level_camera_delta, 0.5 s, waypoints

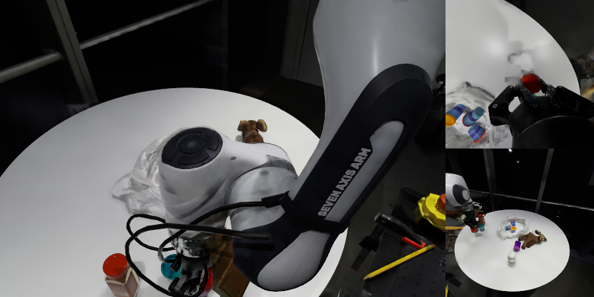R -42 550 247, -2 100 1, -51 0 -86, 46. Camera 608, 0 65 76, 100 0 0

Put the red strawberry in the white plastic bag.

R490438578499513498459
